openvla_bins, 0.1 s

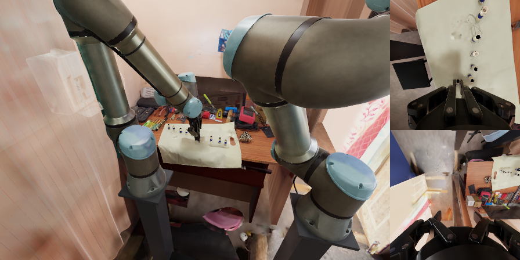R 563 -250 667, 11 49 87, -97 -15 21, 88. L 14 36 955, 17 85 50, 38 -52 77, 11. Camera 600, -1 -83 -56

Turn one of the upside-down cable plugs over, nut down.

128 128 128 128 128 128 255 132 127 129 133 120 140 0
